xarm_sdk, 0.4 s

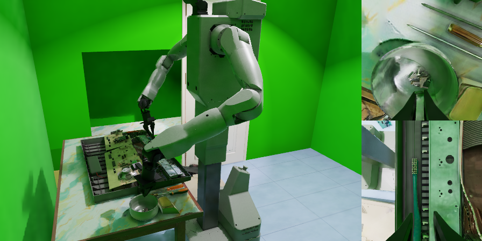R 345 -201 87, -12 43 -89, 99 8 -9, 24. L 541 443 88, 15 -13 -98, -92 -37 -10, 9. Base. Camera 743 1428 791, -33 -88 -34, -94 35 0
right.set_servo_cartesian([345.5, -200.8, 86.6, -174.2, -26.2, 92.1])
right.set_gripper_position(223)
left.set_servo_cartesian([540.8, 443.3, 87.6, -174.4, -10.1, -69.0])
left.set_gripper_position(83)
base.move(0.0, 0.0, 0.0)

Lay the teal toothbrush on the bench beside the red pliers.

right.set_servo_cartesian([335.7, -204.7, 77.7, -179.0, -22.8, 96.6])
right.set_gripper_position(228)
left.set_servo_cartesian([541.0, 448.3, 56.4, -177.5, -4.3, -69.7])
left.set_gripper_position(47)
